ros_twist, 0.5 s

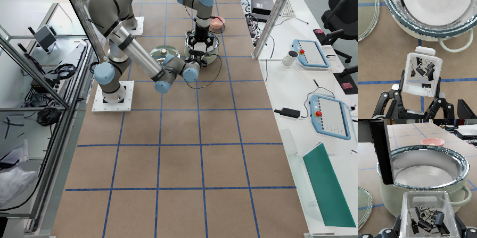R 549 -188 148, 20 87 -46, 97 -22 0, 64. L 556 -200 234, 0 0 -100, 100 -5 0, 77. Camera 429 -1113 1015, 0 48 -88, 100 0 0

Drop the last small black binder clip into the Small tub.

right_twist: {linear: {x: 0.000, y: 0.000, z: 0.000}, angular: {x: 0.00, y: 0.00, z: 0.00}}
right_gripper: {position: 0.024}
left_twist: {linear: {x: 0.000, y: -0.002, z: -0.001}, angular: {x: 0.00, y: 0.00, z: 0.00}}
left_gripper: {position: 0.078}
